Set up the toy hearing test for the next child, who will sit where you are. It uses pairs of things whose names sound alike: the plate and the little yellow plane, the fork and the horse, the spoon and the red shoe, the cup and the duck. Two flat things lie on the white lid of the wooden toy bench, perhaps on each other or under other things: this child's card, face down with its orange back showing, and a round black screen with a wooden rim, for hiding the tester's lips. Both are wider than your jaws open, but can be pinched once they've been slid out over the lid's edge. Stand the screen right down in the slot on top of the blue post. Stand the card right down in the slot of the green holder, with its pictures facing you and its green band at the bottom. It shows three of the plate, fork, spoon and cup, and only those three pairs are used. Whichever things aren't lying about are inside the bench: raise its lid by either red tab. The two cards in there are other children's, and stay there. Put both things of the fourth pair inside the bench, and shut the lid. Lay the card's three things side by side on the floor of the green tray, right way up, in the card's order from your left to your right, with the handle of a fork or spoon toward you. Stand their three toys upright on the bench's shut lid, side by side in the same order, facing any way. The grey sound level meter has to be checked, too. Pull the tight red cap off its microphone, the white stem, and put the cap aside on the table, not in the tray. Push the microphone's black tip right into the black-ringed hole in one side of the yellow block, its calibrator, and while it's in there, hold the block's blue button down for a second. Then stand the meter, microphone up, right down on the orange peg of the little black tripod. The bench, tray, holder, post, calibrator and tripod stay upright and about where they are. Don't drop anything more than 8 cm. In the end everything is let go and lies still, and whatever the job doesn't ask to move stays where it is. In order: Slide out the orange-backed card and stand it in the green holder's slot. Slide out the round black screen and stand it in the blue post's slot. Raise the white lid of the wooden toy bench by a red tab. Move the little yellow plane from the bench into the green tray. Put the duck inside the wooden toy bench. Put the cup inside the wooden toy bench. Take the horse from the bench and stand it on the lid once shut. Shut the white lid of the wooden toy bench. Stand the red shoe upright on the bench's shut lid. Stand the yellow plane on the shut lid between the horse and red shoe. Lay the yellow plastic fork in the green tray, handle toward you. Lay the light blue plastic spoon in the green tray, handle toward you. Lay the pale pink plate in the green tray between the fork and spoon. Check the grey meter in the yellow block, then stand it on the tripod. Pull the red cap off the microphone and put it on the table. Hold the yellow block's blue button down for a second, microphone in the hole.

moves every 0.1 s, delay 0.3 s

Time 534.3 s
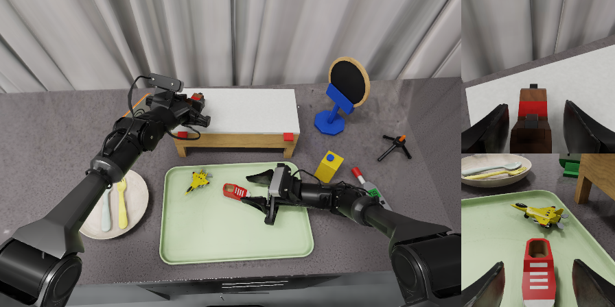C558 R503666324409533525526499597052 L471634371534550580592501460043

R481507505 L485497470497500502500
R482504506 L483506464496501503500
R486502505 L485511469495501503500
R489500505 L487520470495502503500
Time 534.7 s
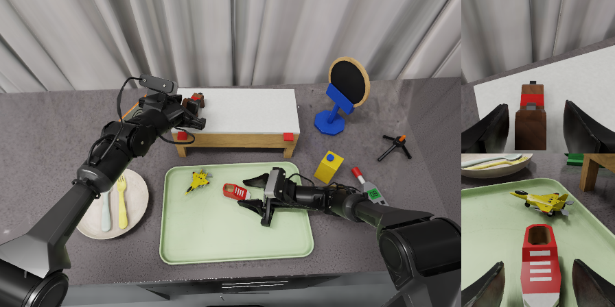C558 R499672325409533523525502597052 L468628363535548580592501460043

R490499504 L488527469494503503500
R490499504 L488532466493504504500
R493499503 L491524479495503503500
R494498502 L494527481495503503500
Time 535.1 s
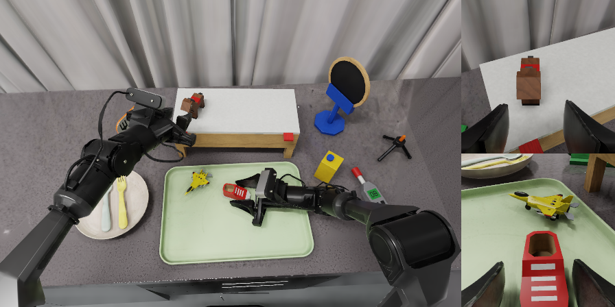C558 R496673326409533523525503597052 L465630353535551579591501458043

R495497502 L495534478494504503500
R494497502 L494541473492505504500
R495496502 L496532483494503503500
R497496502 L498534485493504503500
